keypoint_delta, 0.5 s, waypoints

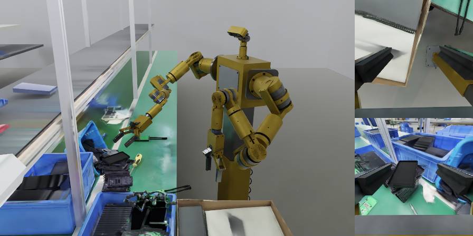R -313 719 1556, -61 41 -67, -72 6 69, 89. L 162 750 1271, -2 100 2, -34 -2 94, 91. Camera 934, 0 34 94, 100 0 0

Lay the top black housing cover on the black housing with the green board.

R520518474508503496497497499 L500500500
